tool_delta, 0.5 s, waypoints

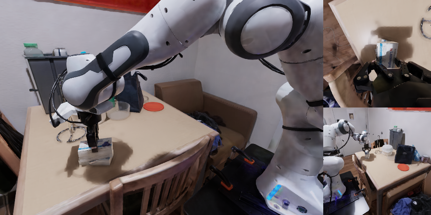R -241 403 485, 1 100 -1, -31 1 95, 60. Camera 481, 2 42 91, 100 -6 0

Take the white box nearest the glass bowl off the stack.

R450588478500500501499
